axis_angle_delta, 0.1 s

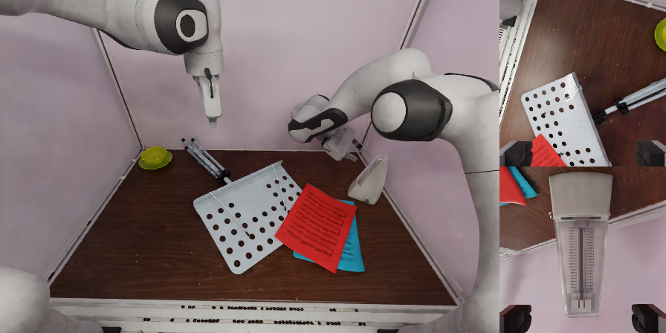R 574 -402 184, -51 -79 -34, 84 -54 0, 78. L 434 111 397, 0 1 -100, 96 27 0, 77. Camera -87 4 652, 77 0 -64, 1 -100 1

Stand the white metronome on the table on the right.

done
